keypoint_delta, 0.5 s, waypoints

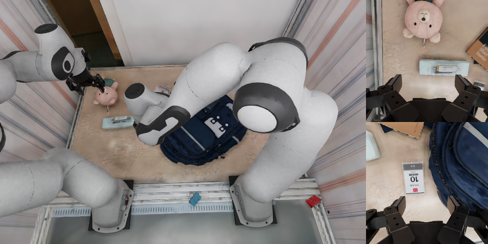R -165 848 405, 2 100 0, 98 -2 -19, 68. L -429 725 559, 2 100 0, 99 -2 13, 85. Camera 951, -2 88 48, 100 2 0

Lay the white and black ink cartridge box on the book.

R473533500492499499503501505 L469493493497504492487497508
